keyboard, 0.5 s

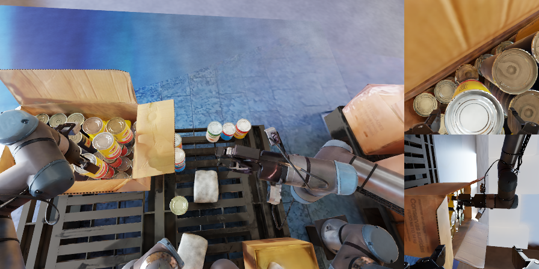R 73 484 144, -96 19 22, -19 -98 5, 88. L -364 681 168, 0 100 1, -88 0 48, 87. Camera 1102, 7 92 39, 100 -7 0

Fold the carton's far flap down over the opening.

L> a24 r108 w45 i8 q11 l2
